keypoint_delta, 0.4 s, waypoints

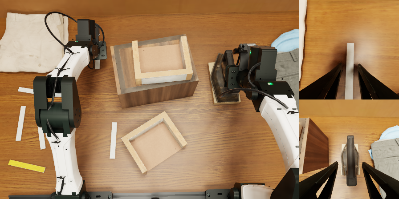R 275 740 371, -1 78 63, 100 -1 3, 59. L -219 886 538, -2 86 51, 100 0 5, 38. Camera 907, -1 94 35, 100 1 0

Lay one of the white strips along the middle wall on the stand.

R500499499504501500495501500 L500507497497503495506503496
